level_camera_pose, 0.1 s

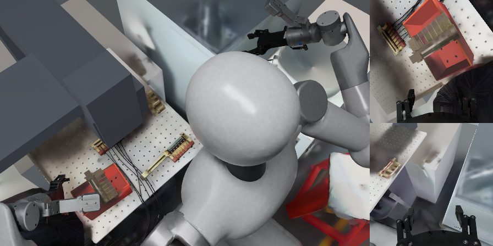R 213 854 722, -77 58 28, 34 1 94, 70. L -337 924 241, 8 90 43, 9 42 -90, 70. Camera 1085, 0 89 45, 100 0 0
R553713430423558528534501594070 L416731310508590543509542410070

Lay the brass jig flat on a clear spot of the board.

L419732313509590542501542409070
